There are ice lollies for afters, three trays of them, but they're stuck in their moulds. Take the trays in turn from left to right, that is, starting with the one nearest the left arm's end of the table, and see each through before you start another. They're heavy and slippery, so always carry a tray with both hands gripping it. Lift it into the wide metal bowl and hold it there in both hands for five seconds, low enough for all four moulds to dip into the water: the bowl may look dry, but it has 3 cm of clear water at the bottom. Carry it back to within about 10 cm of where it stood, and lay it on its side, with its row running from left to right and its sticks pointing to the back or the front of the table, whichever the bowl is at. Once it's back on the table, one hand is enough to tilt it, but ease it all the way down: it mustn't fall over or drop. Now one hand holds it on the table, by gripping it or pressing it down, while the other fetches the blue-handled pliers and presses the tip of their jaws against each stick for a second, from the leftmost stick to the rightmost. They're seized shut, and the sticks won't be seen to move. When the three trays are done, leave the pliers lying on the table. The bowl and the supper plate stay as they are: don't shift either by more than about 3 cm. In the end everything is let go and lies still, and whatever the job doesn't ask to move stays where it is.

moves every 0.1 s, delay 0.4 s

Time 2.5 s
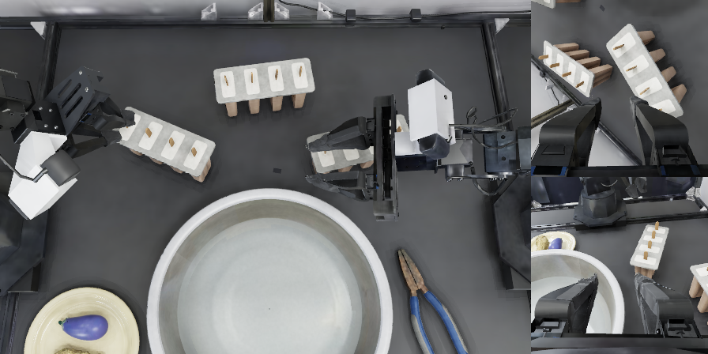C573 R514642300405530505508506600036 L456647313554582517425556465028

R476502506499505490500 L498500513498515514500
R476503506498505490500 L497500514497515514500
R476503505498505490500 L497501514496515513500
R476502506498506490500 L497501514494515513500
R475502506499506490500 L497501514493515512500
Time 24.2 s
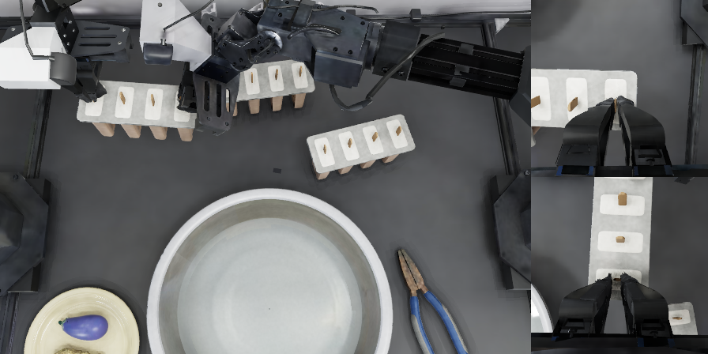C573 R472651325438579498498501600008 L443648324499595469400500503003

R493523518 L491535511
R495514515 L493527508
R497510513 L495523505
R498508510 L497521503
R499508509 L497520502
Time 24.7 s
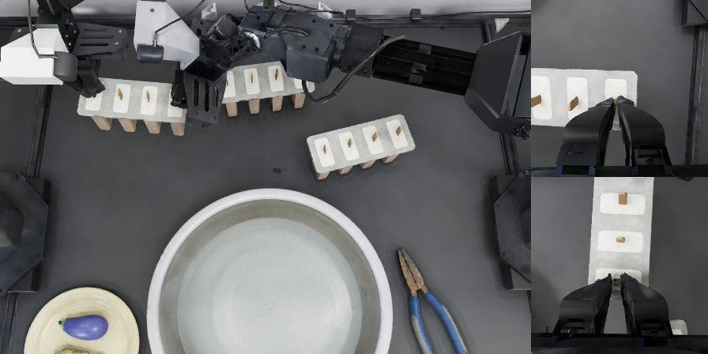C573 R467664333439579498498501600008 L438659331499595469400500502003

R499505509499502503492 L498517501
R500500508 L499513500
R500498507 L499511500
R501498507 L499511499
R500498507 L499511499
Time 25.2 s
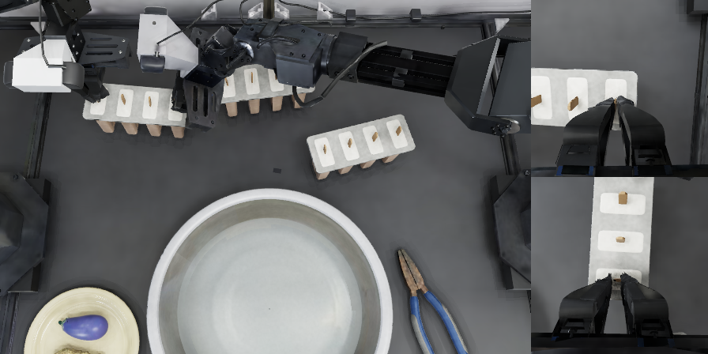C573 R465672335438579498498501600008 L437668334499595469400500502003

R501497507 L499510499
R501498507 L499511499
R502501506 L500513498
R503501507 L501511498
R503501506 L501509497
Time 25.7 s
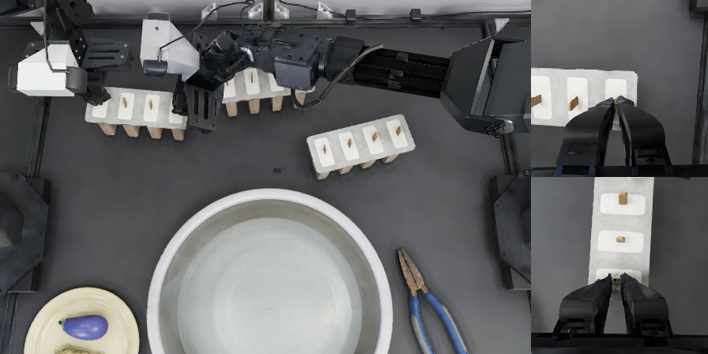C573 R465675335438578498498502600008 L436671334499595469400500502003

R504501506 L502508497
R503500506 L502507496
R504500506 L502506496
R504500506 L503506497
R504501506 L502506496
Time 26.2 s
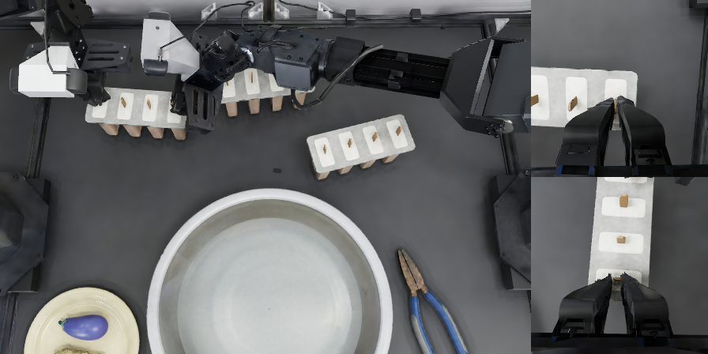C573 R464675335436577498499501600008 L435673335499595469400500502003

R504500506 L503506496
R504501506 L503506496
R504500506 L503506496
R504500506 L503506496
R504500506 L503506496
R504500506 L503506496
R504500506500501499528 L502506496
R504500506500501499528 L503506496
R503499506500501500522 L502505496
R502498505500501500505 L501504496
R502498504 L501502496
R502498504 L501501497
R502498504 L501500498
R504493503
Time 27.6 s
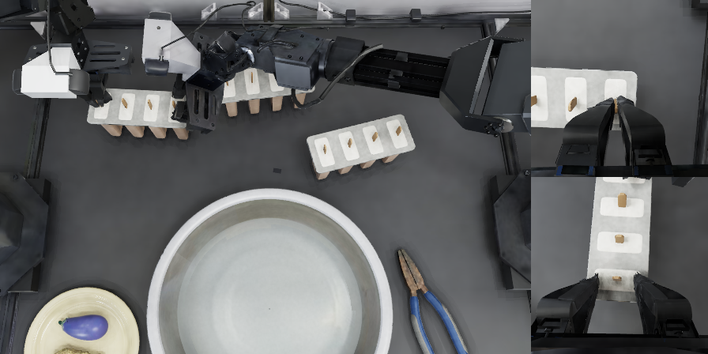C573 R465676336437577498499502600035 L436674335499595469400500501003

R506489502
R511478502 L501500496503500500498
R515468502 L499499494507500501498
R517457500 L499498490512500500498
R516448499501501503500 L498498487516501500498
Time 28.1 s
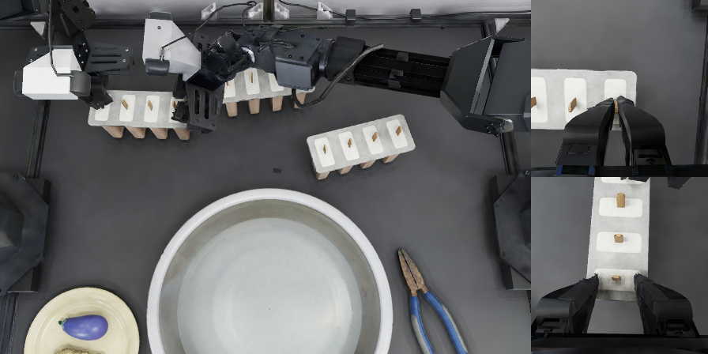C573 R465676336437578498499502600035 L436674334499595468400500502003

R511456499500501503500 L498498491513501500498
R511458495500501503527 L497498491514501500498
R513456492500501503527 L496498490517500500498
R510460493501501504517 L496498492515500500498
R511459491501501504500 L497499492516501500498
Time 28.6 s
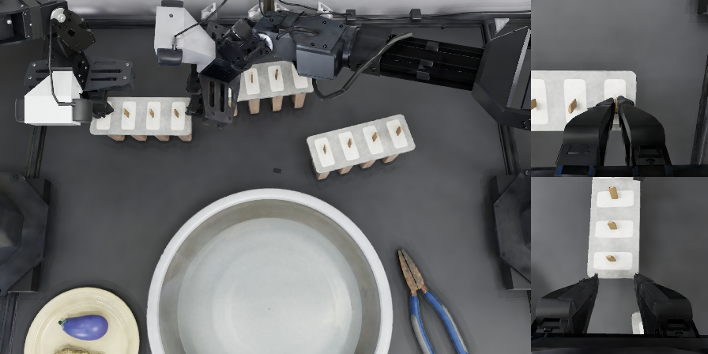C573 R472667334439579497498502600035 L437674329499598481400499502003

R513458488 L497499492518500500498
R510464488 L498499494515501499498
R513465484 L498500493515501499498
R518466479 L498501492518500499498
R514470482 L499500494515501499498
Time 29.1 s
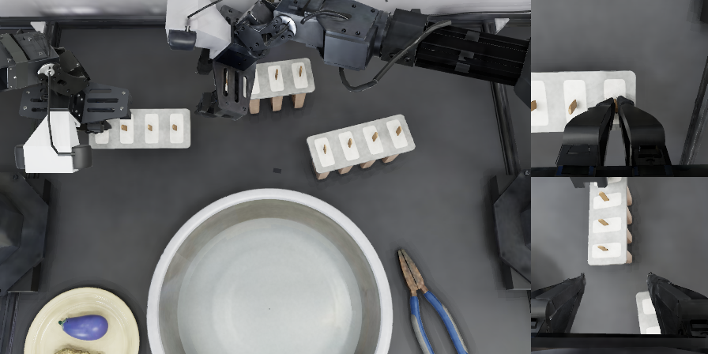C573 R478655332439579498499502600062 L436675323498600501400498501003

R517473480501498502500 L500502493513502500498
R523477477502497500500 L499505492513501500498
R518480481 L500504494510501500498
R518483480504495500500 L500506492506502500498
R521487479506492498500 L500509490504501499498
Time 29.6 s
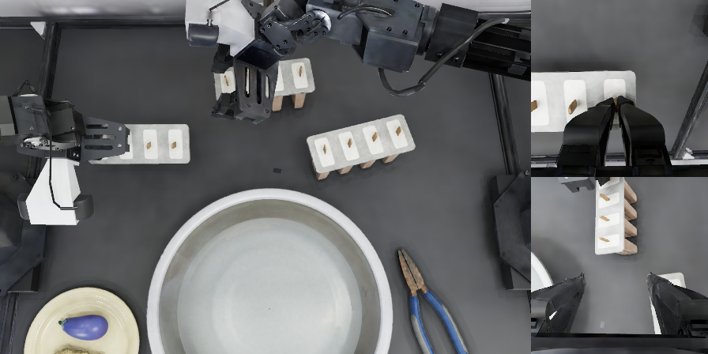C573 R485645326438579498499502600062 L436677317499598522400498501003

R525488476508489497500 L499515487
R525490475509488496500 L499519486
R525493475509487496500 L498521488
R524495476509487495500 L497523490
R523496477509488495500 L497520494
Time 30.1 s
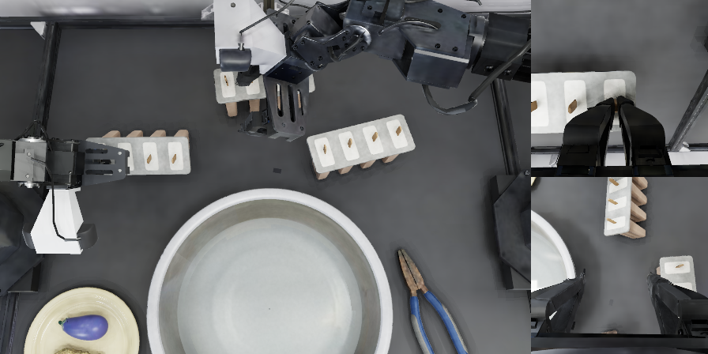C573 R495640318442581498492497600062 L436680312500595532400500502003

R522497477509488496500 L498518496
R522499478509488496500 L497514499
R522499479509487495500 L498510500
R521500480508488495500 L498507502
R521501480508488495500 L498506502
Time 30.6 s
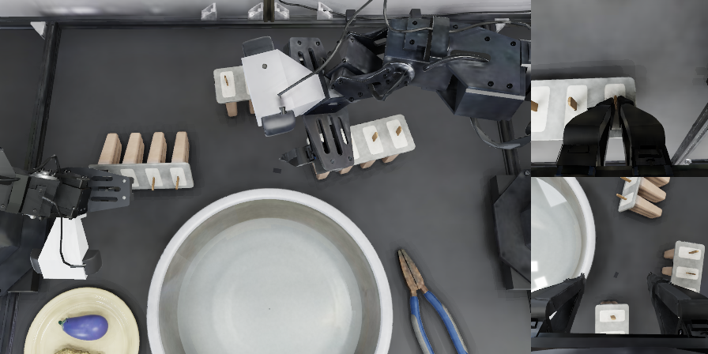C573 R506640308450587499473485595062 L436688305501595532400500503003

R521502480509488495500 L498505503
R521501480509488495500 L498502504
R520501480509487495500 L498502504
R520502481508488494500 L498502504
R520502481508488494500 L498502504
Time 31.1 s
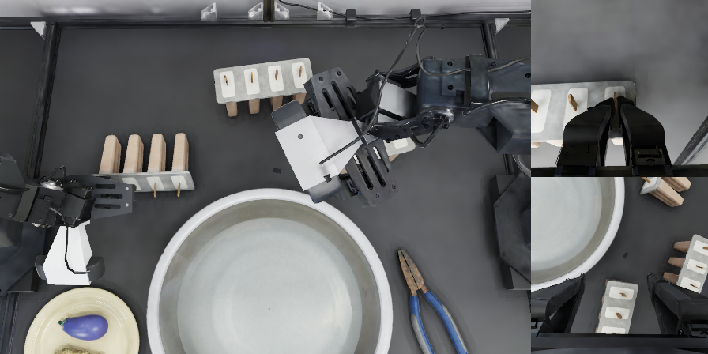C573 R516640300458591503455476586062 L436692304500595532400500503003

R519502481508488494500 L498502504
R519502481509488494500 L498502504
R519504481509488494500 L498502504
R519504481509487494500 L498502504500499501516
R519504482509487495500 L498502504500499501516
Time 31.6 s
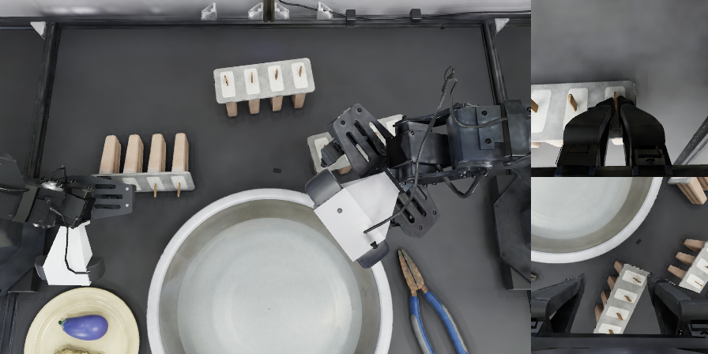C573 R526642292465594508437471572062 L436692304500595532400500503003

R519505482509488494500 L498502504501499501513
R520506482509488494500 L499500504
R519507482509488494500 L499490499
R519508482508487494500 L500480495
R519510482509487494500 L502472492493498498500
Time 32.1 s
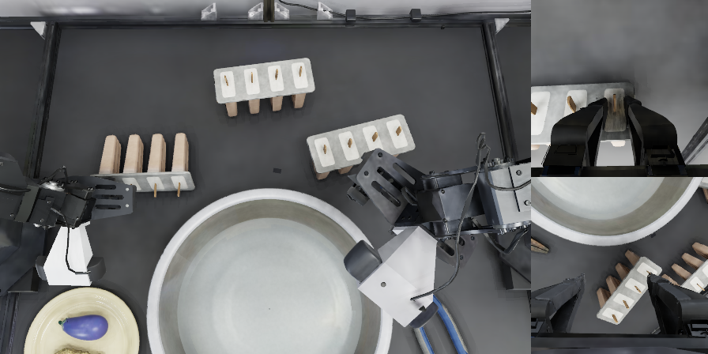C573 R534643284472595515423469555062 L436692304500595532400499503016

R519511483509488494500 L506468491486498496500
R518512483509488494500 L507469497481495494500
R518513484509488493500 L506471502479492493500
R517515484509488493500 L506475507477491493482
R517516484509488494500 L507478511477492493482
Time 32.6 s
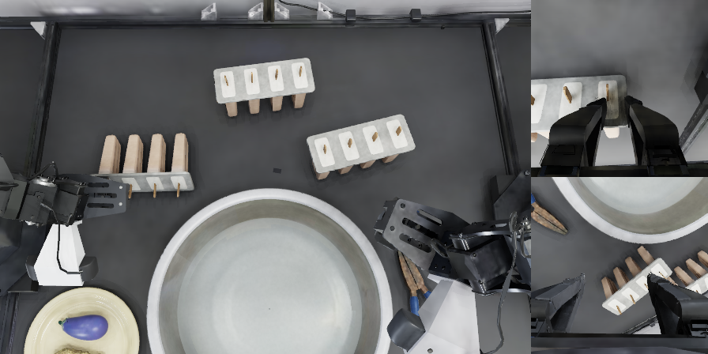C573 R543647276478595523412470536062 L434687303498596529400497502018

R516520484510488493500 L508481514477492493493
R516522485510488493500 L508484516478492494500
R515524487510488493500 L507486517478492494500
R514525488510488493500 L507487518477493494500
R513528488510488494500 L507488519477493494500
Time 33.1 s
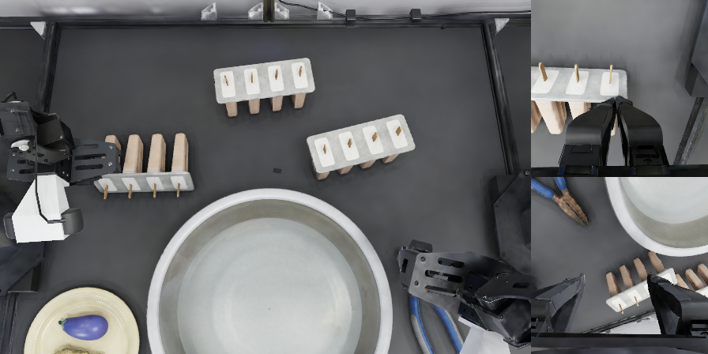C573 R551652269481593531404476515062 L434678305502600496400502493000

R511529489509488494500 L507489519477493494500
R511530489509488494500 L506490520478493494500
R511531490510489493500 L505490521478494494500
R512533489510488493500 L505492522478494494500
R511531489509489494500 L505494521480494495500
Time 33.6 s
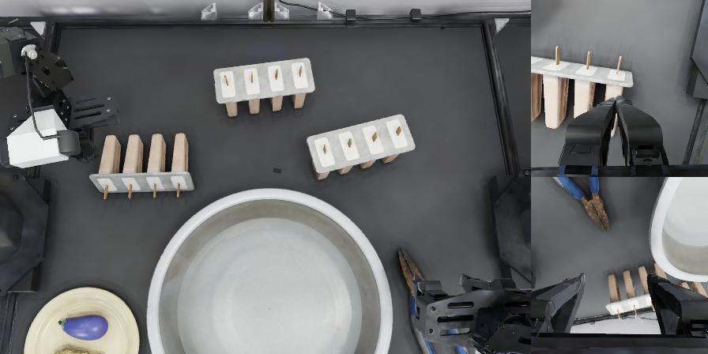C573 R558662263484590540401484495062 L435674312510592463402504482000

R508522492506492496500 L505495516486496496500
R506520495506494497500 L504500513488497496500
R505519497505495497500 L504503511488498495500
R505518497505494497500 L504504511489497495500
R504515497504495497500 L504503509492498496500
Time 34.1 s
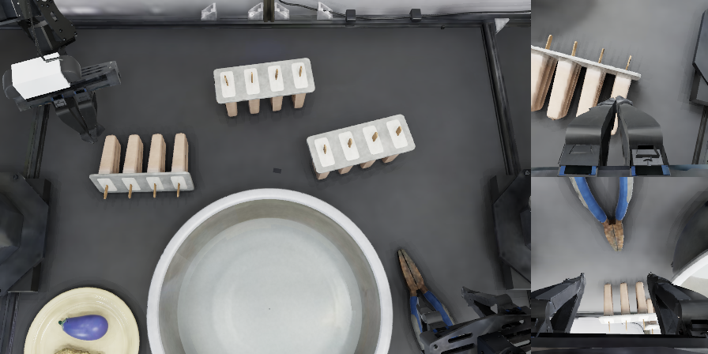C573 R562674259484586548403495477062 L436673320520575437404501471000

R503511498503497498500 L504503507495498497500
R501509500 L503503506497499497500
R501509501 L502503505498500498500
R501508501 L503503505498500498500
R501508501 L503503504498500498500
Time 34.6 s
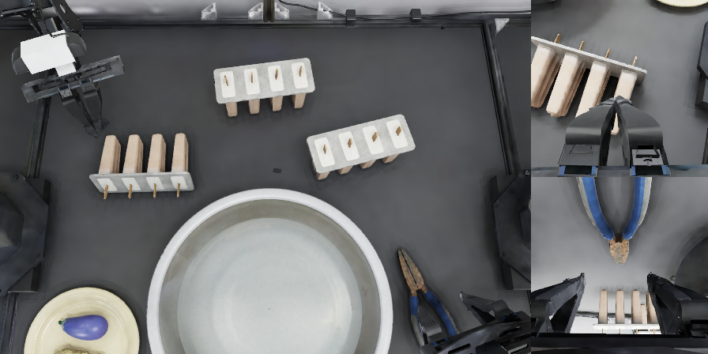C573 R564681257483584552405500470062 L436676323525562426406498467000

R501507501 L503502505
R501505501 L502499505
R501504501 L502497505
R500503501 L503496504
R500503501 L503496504
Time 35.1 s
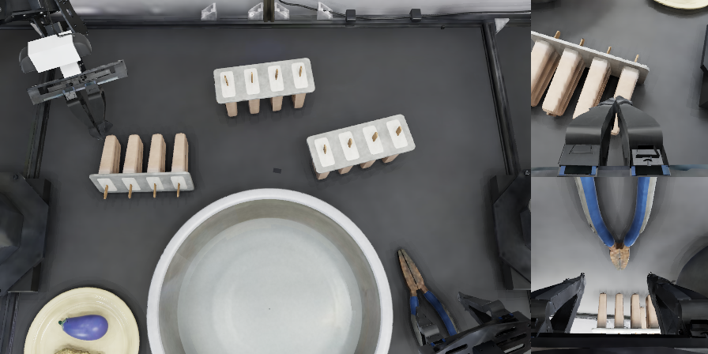C573 R564683257483584552405500469062 L436679323526558423406497466000

R501503501 L503496504
R501502500 L502496502
L501497502
L501497501
L501498501
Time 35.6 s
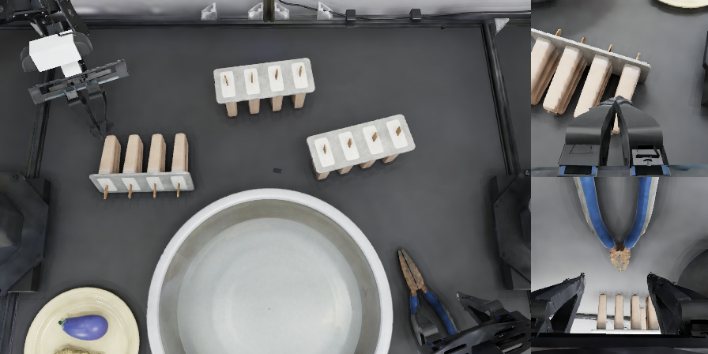C573 R564684257484584552405501469062 L436680324526558423406497466000

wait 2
R499508504 L499506498
R498517509500499500500 L498513495
R497523512 L498518494500499499500
R497524514500499500500 L498520493
R498524511 L497518494
